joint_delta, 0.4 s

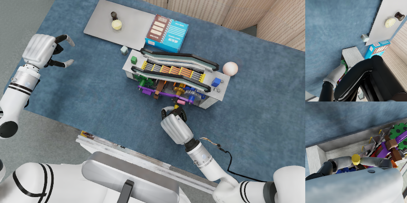R joints 35 -107 -16 -74 -104 84 -87, 294 -45 102, 78 14 -61, 8 95 31, 13, tips 3 101 117, -8 116 143, -14 81 85, -30 80 74, -46 82 66. L joints -11 -69 1 -99 77 87 8, 346 371 188, 45 -56 -69, 88 16 45, 45, tips 10 91 129, 27 130 147, 22 86 74, 40 82 70, 57 84 62. Camera 138 -5 751, 24 8 -97, 33 -94 1

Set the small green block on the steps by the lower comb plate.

R498516495488495507501487l500500500 L500500500500500500500507t500501499i500500500l500500500
